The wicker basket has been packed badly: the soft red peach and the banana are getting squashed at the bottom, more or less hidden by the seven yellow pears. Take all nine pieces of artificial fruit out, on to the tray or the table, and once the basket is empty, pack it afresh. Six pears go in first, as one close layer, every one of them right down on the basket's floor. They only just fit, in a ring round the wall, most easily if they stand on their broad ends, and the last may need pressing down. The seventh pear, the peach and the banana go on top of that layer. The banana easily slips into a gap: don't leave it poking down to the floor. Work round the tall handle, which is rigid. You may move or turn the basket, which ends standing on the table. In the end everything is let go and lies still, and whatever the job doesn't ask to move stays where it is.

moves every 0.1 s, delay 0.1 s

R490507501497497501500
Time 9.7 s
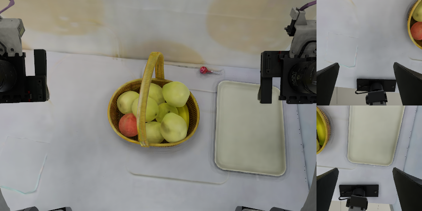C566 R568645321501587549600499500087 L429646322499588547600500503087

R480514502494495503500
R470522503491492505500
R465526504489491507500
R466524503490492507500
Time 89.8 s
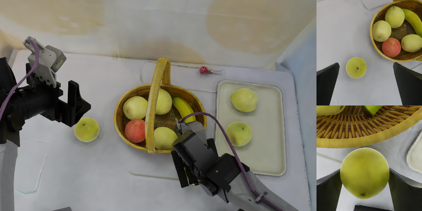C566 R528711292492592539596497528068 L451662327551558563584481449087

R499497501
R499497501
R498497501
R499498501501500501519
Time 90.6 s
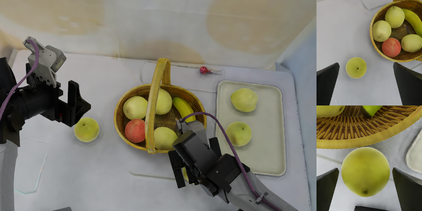C566 R528711293492591540596496528086 L451662327551558563584481449087

R499498500
R499488497499499501500
R500477494
R496463499497499505500
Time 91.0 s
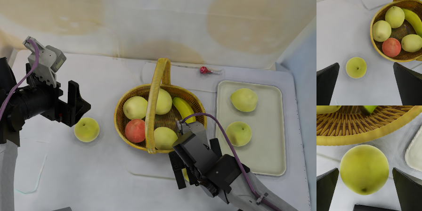C566 R530711290495593536596494528086 L451662327551558563584481449087

R488450509497499511500
R483450520493498515500
R482456526489496517500
R479464531486494518500
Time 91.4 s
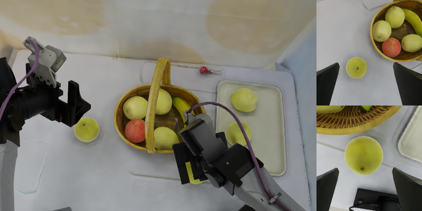C566 R528697296488595529597506523086 L451662327551558563584481449087

R477469532485492520500
R478475524489491517500
R476479526490492518500
R475480528490493519500
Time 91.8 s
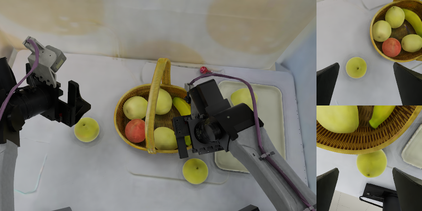C566 R524692305475596514595522523086 L451662327551558563584481449087

R479483526493494516500
R480488521493495516500
R481491520493496515500
R484492517495497513500
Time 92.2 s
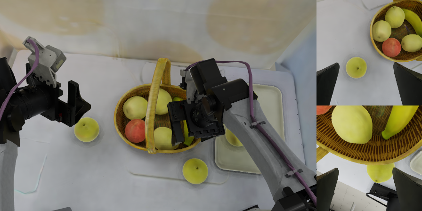C566 R519692311465594504592533521086 L451662327551558563584481449087

R485496512497498511500
R486497509499498509500
R486499511500498508500
R488500509499499507500
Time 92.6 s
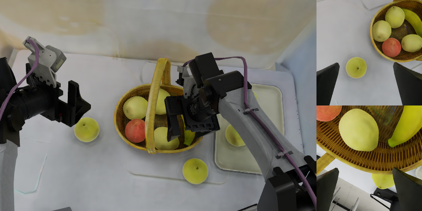C566 R517694313461592501590537521086 L451662327551558563584481449087

R489500507500499507500
R489500506500499506500
R490502503499499505500
R490505500497499504500
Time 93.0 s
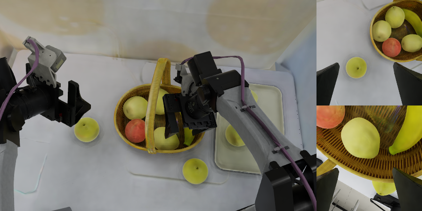C566 R516695315460591503590539522086 L451662327551558563584481449087

R490505498497499504500
R492503496497499504500
R493501496497499504500
R494500497497499504500
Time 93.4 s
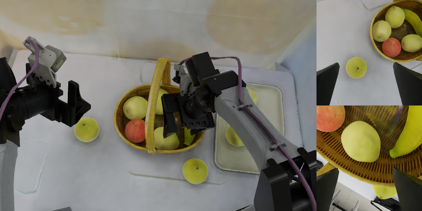C566 R515696315460591503590539522086 L451662327551558563584481449087

R493500497497499504500
R493500497498499504500
R494500497498499504500
R494500497497498504500
R494499497497498504500
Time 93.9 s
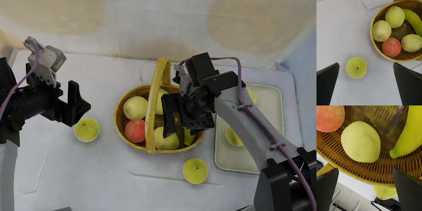C566 R515696315459591503590539521086 L451662327551558563584481449087

R494498497498498504500
R494498498498498504500
R494498497498498504500
R494498497498498504500
R494498498498498504500
R494498497498498504500
R494498497498498504500
R494498497498498504500
R494498497498498504500
R494498497498498504500
R495499498498499504500
R496499499498499503500
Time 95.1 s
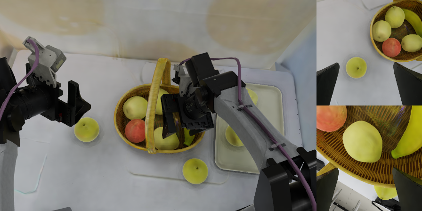C566 R514696315457590502588542521086 L451662327551558563584481449087

R498500499
hold
hold
hold
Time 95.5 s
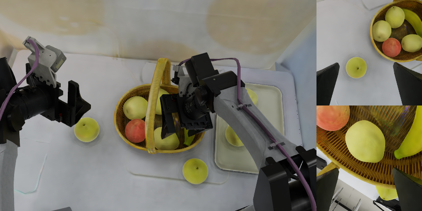C566 R513696315456590501588543521086 L451662327551558563584481449087

R496507500500497502500
R493515500501495504500
R489524499501493505500
R488526496499492505500
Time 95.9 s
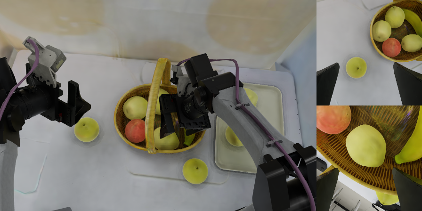C566 R511701316453588501585546525086 L451662327551558563584481449087

R489520495499494504500
R490516496500496502500
R491514497500497501500
R492514497
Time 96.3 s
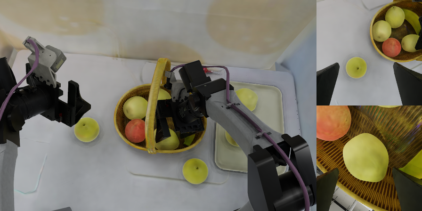C566 R508706315450587499583548529086 L451662327551558563584481449087

R494513497
R495510498
R495509498
R495509498
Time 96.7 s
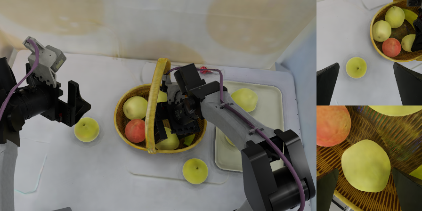C566 R506709315450587498582548530086 L451662327551558563584481449087

R495510497
R496509498
R498507498
R499504498
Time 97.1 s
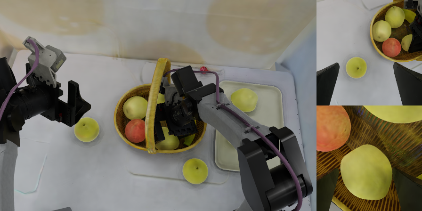C566 R505711315450587498582548530086 L451662327551558563584481449087

R499503498499501500468
R499503499500501500468
R499503499500501500482
R500502498499501500484
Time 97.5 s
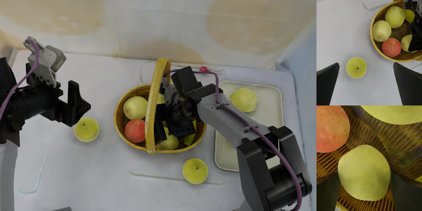C566 R505711315450587498582548530071 L451662327551558563584481449087

R500502498499501500484
R499501498499501500484
R499501498
R499501499
R500501498
R500501498
R499502499
R499501499
R499501498
R499501499
R500501499
R499501498
R499501498
R499501498
R500501498
R499501498
R500501498
R500501499
R500501499
R500501499
R500502499
R500501499
R500501498
R500501499
R500502499
R500501499
R500501498
R504493502502501503490
R508484506505501505490
R516466510509500509490
